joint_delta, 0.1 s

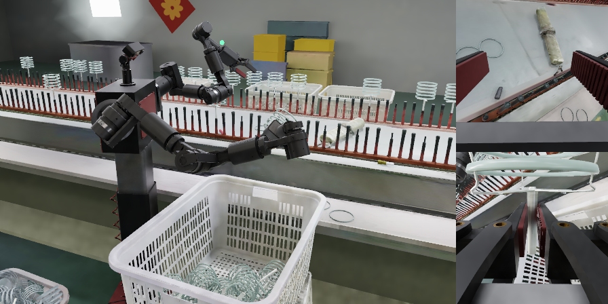R joints -42 51 113 -48 95 122 -36, 558 -239 424, -20 88 -43, 77 -13 -62, 10. L joints -14 103 -99 -112 85 142 1, 454 458 566, 74 32 -60, 61 -68 40, 86. Camera 551 -1715 915, -9 93 -34, 99 10 0

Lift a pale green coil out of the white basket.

R500500500500500500500490 L561513591502436488385500
